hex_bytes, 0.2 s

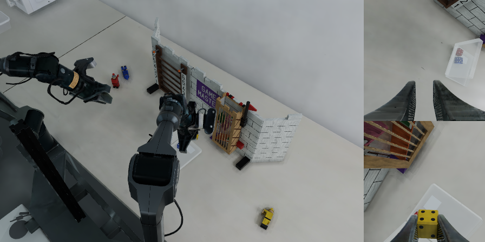R 28 880 617, 26 94 22, -19 27 -94, 20. L -251 792 696, 53 82 21, 83 -45 -32, 20. Camera 1010, -1 79 61, 100 1 0

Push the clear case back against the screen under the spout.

9547B1613933A14573FFF5D39318FF84378A7EECA0
